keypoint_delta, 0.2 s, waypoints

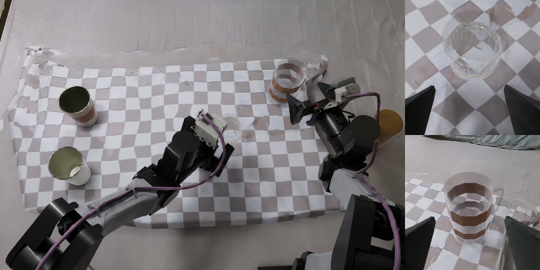R 241 725 433, -37 -2 93, 93 1 37, 86. L 17 819 335, 57 43 70, 78 0 -63, 87. Camera 855, -2 92 40, 100 2 0

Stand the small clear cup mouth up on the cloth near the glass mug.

R500500500496499499504499502 L501499501505499496499499502
